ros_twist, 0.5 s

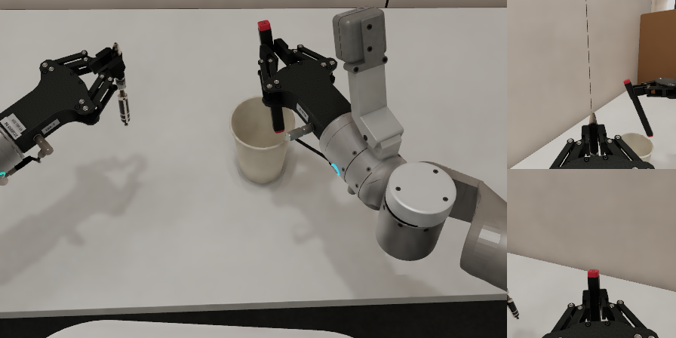R 573 8 245, 82 55 -13, 55 -83 -8, 12. L 543 186 248, 71 -70 10, -70 -71 0, 10. Camera 55 -6 855, 51 4 -86, 7 -100 0

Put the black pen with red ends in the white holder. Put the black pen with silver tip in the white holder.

right_twist: {linear: {x: 0.004, y: 0.031, z: 0.002}, angular: {x: -0.04, y: -0.16, z: 0.13}}
right_gripper: {position: 0.000}
left_twist: {linear: {x: -0.001, y: -0.002, z: -0.002}, angular: {x: 0.00, y: 0.00, z: 0.00}}
left_gripper: {position: 0.000}
